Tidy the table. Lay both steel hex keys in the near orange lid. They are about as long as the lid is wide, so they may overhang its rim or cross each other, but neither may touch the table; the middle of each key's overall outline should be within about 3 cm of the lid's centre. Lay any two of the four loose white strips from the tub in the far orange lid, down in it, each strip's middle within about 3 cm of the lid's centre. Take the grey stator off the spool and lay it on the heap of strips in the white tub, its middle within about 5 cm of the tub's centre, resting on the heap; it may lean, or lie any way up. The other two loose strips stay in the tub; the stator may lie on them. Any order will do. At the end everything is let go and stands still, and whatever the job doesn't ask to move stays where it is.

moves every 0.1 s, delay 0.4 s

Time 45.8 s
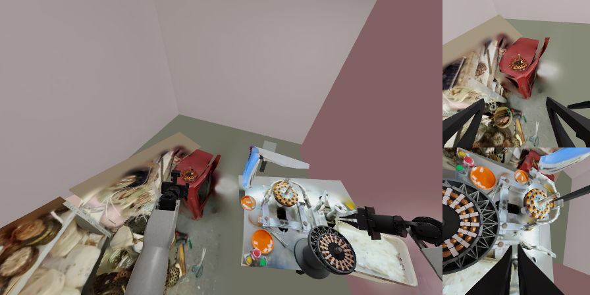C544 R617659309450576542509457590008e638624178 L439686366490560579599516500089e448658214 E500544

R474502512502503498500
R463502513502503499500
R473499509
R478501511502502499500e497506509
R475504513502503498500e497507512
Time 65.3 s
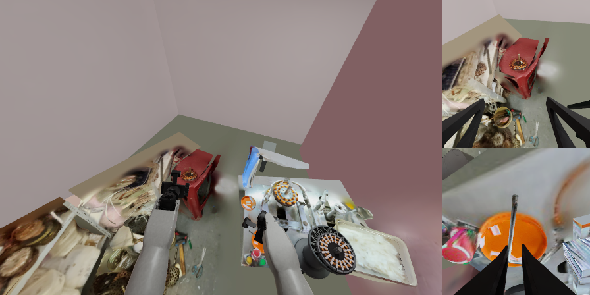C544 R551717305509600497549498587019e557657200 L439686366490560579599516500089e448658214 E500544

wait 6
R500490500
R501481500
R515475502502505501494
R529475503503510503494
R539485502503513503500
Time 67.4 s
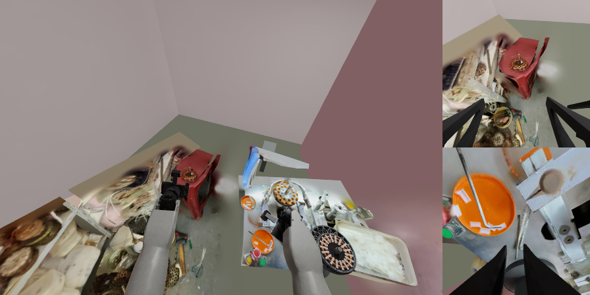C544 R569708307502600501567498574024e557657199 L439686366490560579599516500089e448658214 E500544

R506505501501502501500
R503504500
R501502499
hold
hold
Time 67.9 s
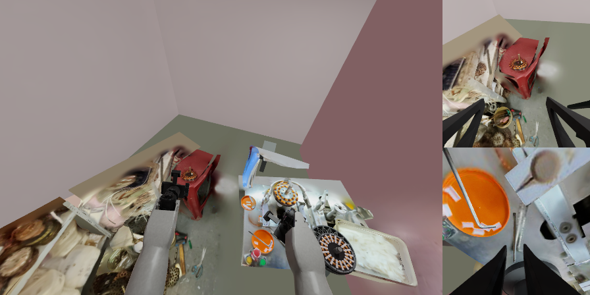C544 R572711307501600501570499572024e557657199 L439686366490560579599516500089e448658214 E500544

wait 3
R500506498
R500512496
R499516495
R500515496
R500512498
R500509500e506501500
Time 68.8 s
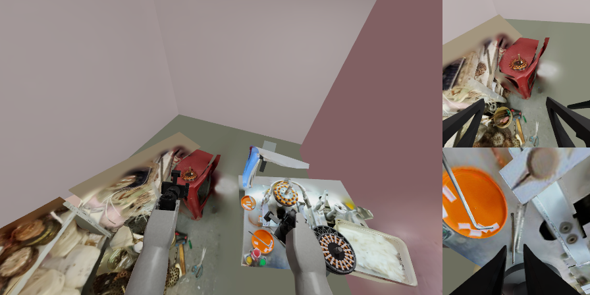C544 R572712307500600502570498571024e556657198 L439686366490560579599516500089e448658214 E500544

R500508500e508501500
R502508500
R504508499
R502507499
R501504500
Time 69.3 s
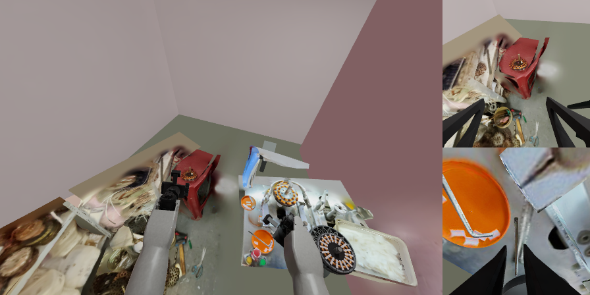C544 R571718305499600502570499571024e556657198 L439686366490560579599516500089e448658214 E500544

R501503500
R502503500
R502503500
R502503500
R502503500
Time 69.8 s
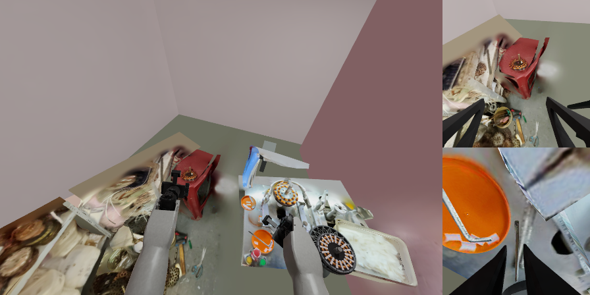C544 R571720305500600502570499571024e557657198 L439686366490560579599516500089e448658214 E500544

R502503500
R502503500
R502503500
R502503500
R502503500
R502503500
R502503500
R502501500499501499500
R502499500
R502499500499500499494
R502500500499500499494
R501500500500500500489
R502500500500500500490
R501500500500500500492
R501500501500500499495
R501500500500500499495
R501500500500500500495
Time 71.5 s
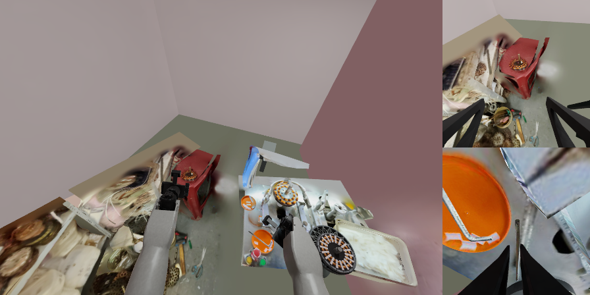C544 R571720305500600501571500571012e557657198 L439686366490560579599516500089e448658214 E500544

R501500500500500500495
R501500500500500500504
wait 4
R500493500
R501485500
R503472502
R504464504
R490470505
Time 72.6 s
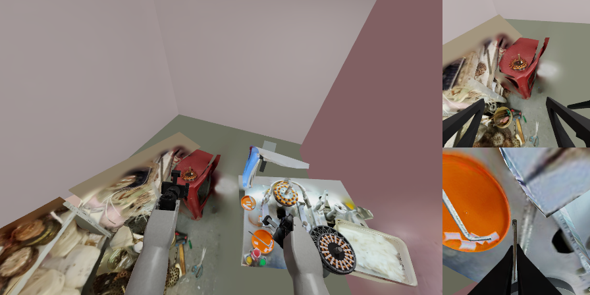C544 R572720305500600500571500571005e557657198 L439686366490560579599516500089e448658214 E500544

R477481504
R463492503e472498502
R458497502e465496502
R470499502
R473500503
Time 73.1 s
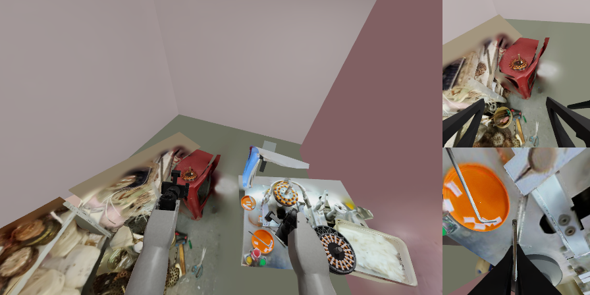C544 R571708305501600500571499571005e559657198 L439686366490560579599516500089e448658214 E500544

R489501502e499500501 Le500500500
R486501502
R481501502
R487501501e498500501 Le500500500
R492500501
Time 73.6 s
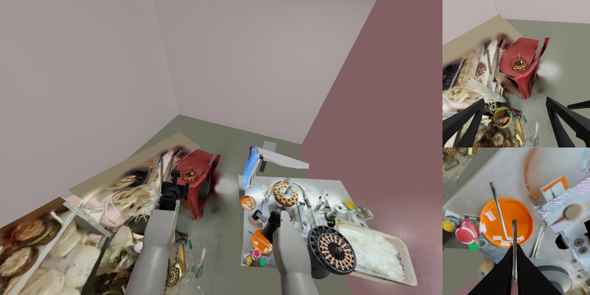C544 R556707306500600500570500571005e549656198 L439686366490560579599516500089e448658214 E500544

R498506501
R500511501e494499501
R499513501e493499501
R497510500
R495508500
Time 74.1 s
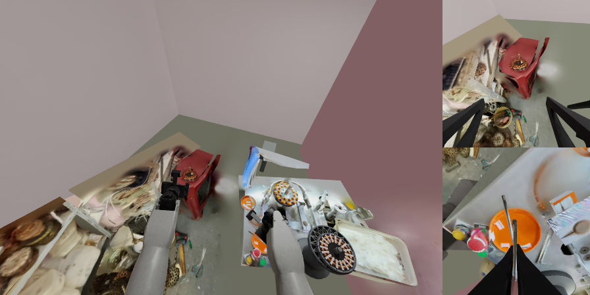C544 R550707306500600501570500571005e548656198 L439686366490560579599516500089e448658214 E500544

R496507501
R498505500e507502500 Le500500500
R497505500
R499506501
R502505501
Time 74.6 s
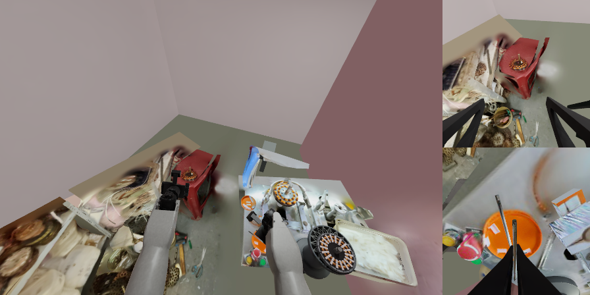C544 R551712306501600500571499571005e547655198 L439686366490560579599516500089e448658214 E500544

R499502501e492499501
Re492499501
R498500501
R497499501
hold
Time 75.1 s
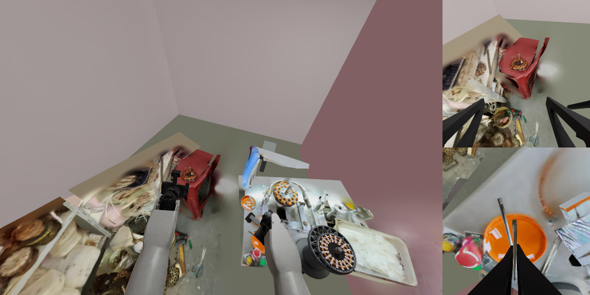C544 R550715306500600500570500571005e548656198 L439686366490560579599516500089e448658214 E500544

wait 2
R500501502500497500500
R500501503500494500500
R501504503500493500500
R503507502500494500500
R503507501500496500500
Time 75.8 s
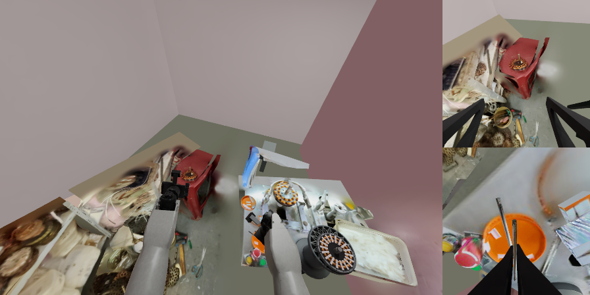C544 R550715306500600500570500571005e547655198 L439686366490560579599516500089e448658214 E500544

R502504500500498500514
R501501501500499500512
R501501501500500500509
hold
hold
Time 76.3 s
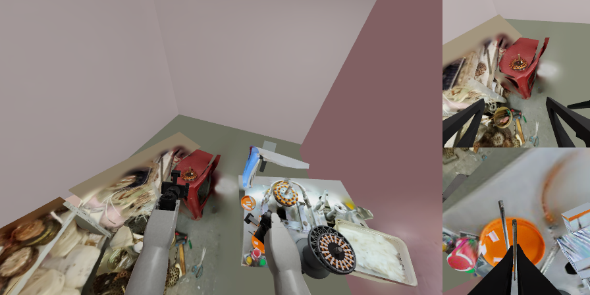C544 R550716307500600500563500577006e549656199 L439686366490560579599516500089e448658214 E500544

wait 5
R500488500
R501476499
R508456498504501502526
R514445496506502504526
R522443490509503507516
R528448486510503509500
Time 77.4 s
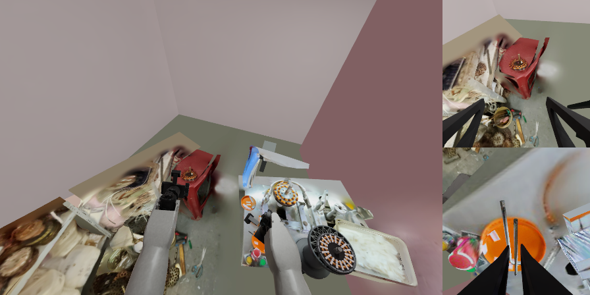C544 R550715307499600500563501578016e550656199 L439686366490560579599516500089e448658214 E500544

R531450483511503511500
R529449484511503511500e524498476
R529449484510503510500e531498478
R534451483510503509500
R542459481510503509500
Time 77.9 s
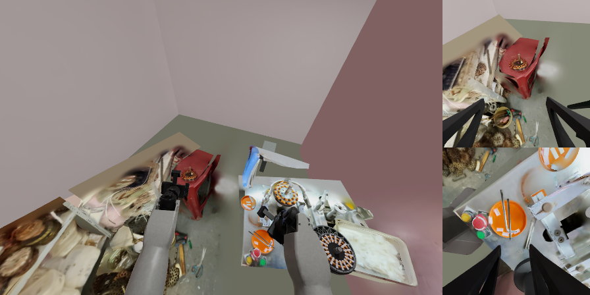C544 R559688305488598514566498575041e554656192 L439686366490560579599516500089e448658214 E500544

R542465478509502510500e532493474
R536479479507502509500e538491471
R538488480504501505500e539490472
R540494481503502503500
R522497487502500502500
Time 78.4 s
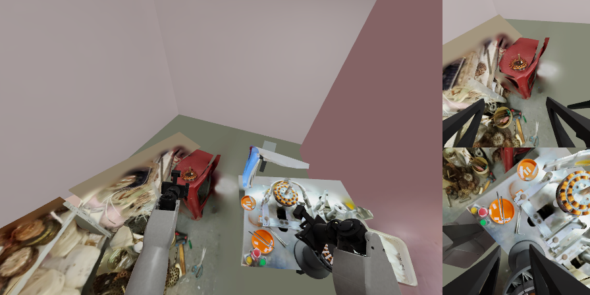C544 R576664298471590534571497571041e564654183 L439686366490560579599516500089e448658214 E500544

R514498490502500503500e523490481
R515499491502500503500e531487477
R521501487500500502500
R521503489
R508501494501500502500e518490485
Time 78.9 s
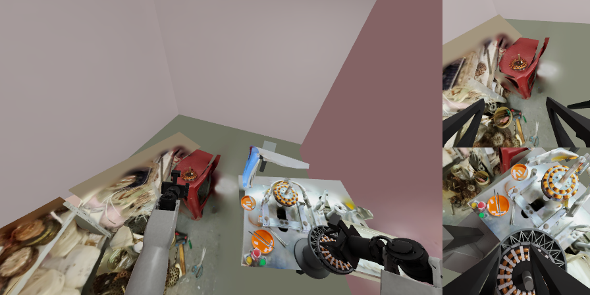C544 R591658291463583542572498569041e576651174 L439686366490560579599516500089e448658214 E500544

R505500495e522488484
R510502491
R510502493499501500500
R505501496e511492490
R505500496e515491489
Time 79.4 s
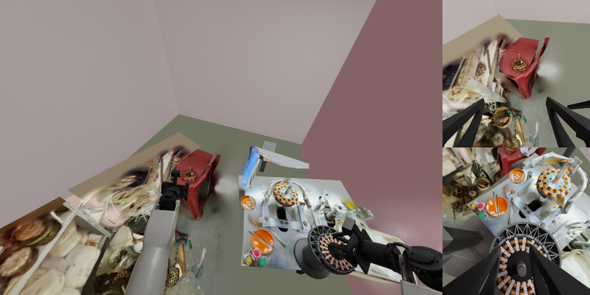C544 R598657288459580545573499569041e585647167 L439686366490560579599516500089e448658214 E500544

R506501494
R505502496
R500502498
R499502499
hold
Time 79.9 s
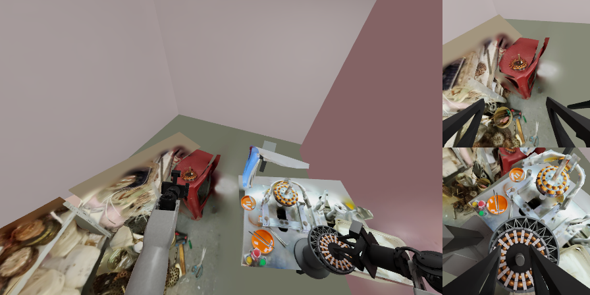C544 R602657286459580545573499568041e592643163 L439686366490560579599516500089e448658214 E500544

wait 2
R503506498
R506511497
R507515497
R504516498e505494492
R503514498e507494492
R502510497
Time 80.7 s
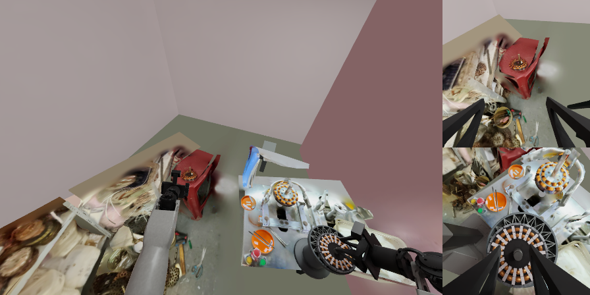C544 R603658285460580544573499568041e593642162 L439686366490560579599516500089e448658214 E500544

R502507499
R501507500
R501508500
R500508500
R500508500
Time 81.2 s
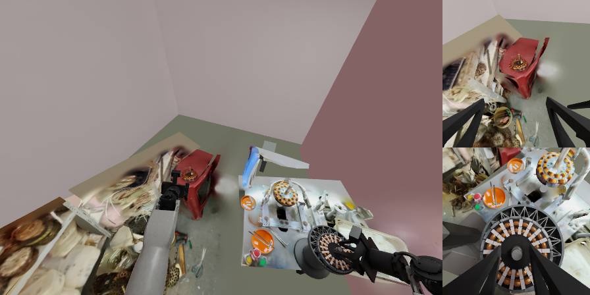C544 R605665285460580544573500568041e593641160 L439686366490560579599516500089e448658214 E500544

R500506500
R500503500501500500460
R500501500501500500460
R500501500500500500473
R500501499499500500485
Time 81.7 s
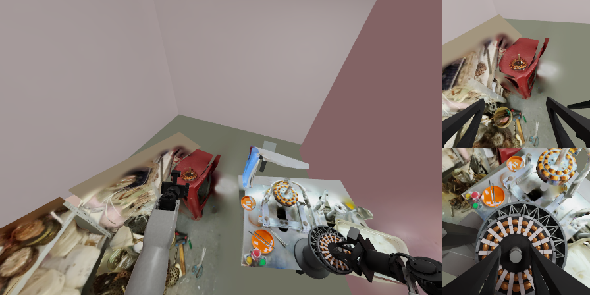C544 R605668285459580544573500568041e593641159 L439686366490560579599516500089e448658214 E500544

R500501499500500500485
R500500499500500500485
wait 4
R500494501
R499487502
R499472503
R499457506
R503444510503498499490
